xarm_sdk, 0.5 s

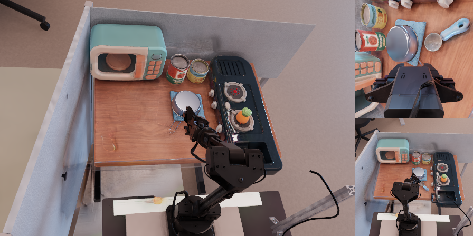R 279 -34 74, 66 -10 -75, -75 -16 -64, 35. Camera -197 246 890, 50 -25 -83, -14 -97 21
arm.set_servo_cartesian([278.6, -33.9, 74.0, -139.5, -10.3, -86.7])
arm.set_gripper_position(529)

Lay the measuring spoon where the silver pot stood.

arm.set_servo_cartesian([268.6, -69.6, 63.8, -170.9, -22.3, -34.1])
arm.set_gripper_position(540)
